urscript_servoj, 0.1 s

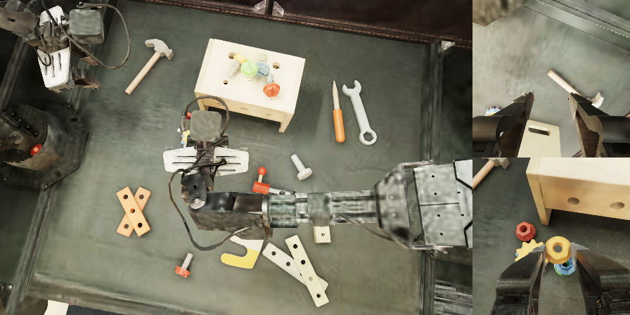R joints 10 39 -20 -53 76 108, 71 80 94, 76 16 -63, 17 -98 -4, 27. L joints 61 -38 56 -14 58 47, 152 341 115, 11 -29 -95, 94 35 0, 42. Camera -104 -7 695, 21 4 -98, 17 -99 0
servoj([0.1731, 0.6892, -0.3497, -0.9243, 1.3279, 1.8833]) # right
rq_move(130) # right
servoj([1.0724, -0.6584, 0.9834, -0.2440, 1.0123, 0.8249]) # left
rq_move(59) # left

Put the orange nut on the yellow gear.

servoj([0.1525, 0.7221, -0.3550, -0.9983, 1.1073, 1.7649]) # right
rq_move(255) # right
rq_move(61) # left
